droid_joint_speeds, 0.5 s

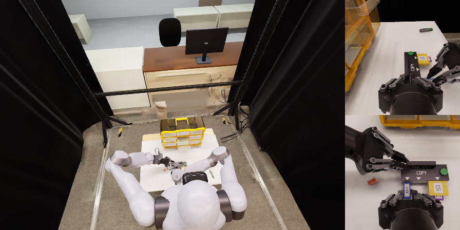R joints 2 77 -83 103 125 16 71, 354 46 19, 41 1 -91, 4 -100 0, 21. L joints -22 -52 111 -83 -63 -21 21, 421 45 46, 2 -76 -65, -100 -3 0, 13. Camera -80 74 1383, 63 -3 -78, -9 -100 -3

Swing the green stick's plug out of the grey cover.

[0.07, -0.07, 0.03, 0.19, 0.02, 0.03, 0.12, 0.68, 0.00, 0.01, 0.01, -0.02, 0.00, 0.00, 0.00, 0.71]
